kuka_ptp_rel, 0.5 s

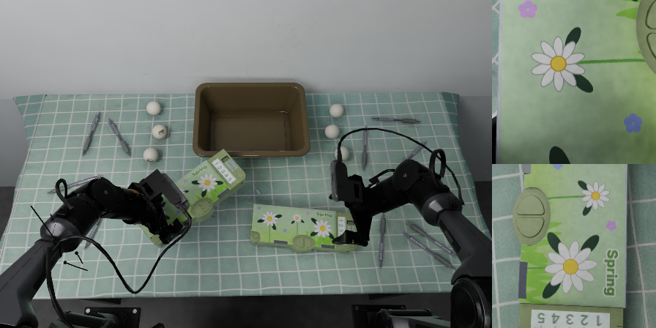R joints -2 85 -44 31 60 -101, 224 -206 111, -6 41 -91, 99 -8 -10, 99. L joints -8 80 -39 -38 44 65, 241 162 126, 23 -44 -87, -78 -62 10, 93. Camera 4 12 871, 42 -2 -91, -2 -100 1

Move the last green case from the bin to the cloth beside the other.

R: GRIP(99.8)
L: PTP_REL {A1 8.73, A2 8.65, A3 4.12, A4 -6.30, A5 -1.72, A6 24.32}
L: GRIP(69.6)
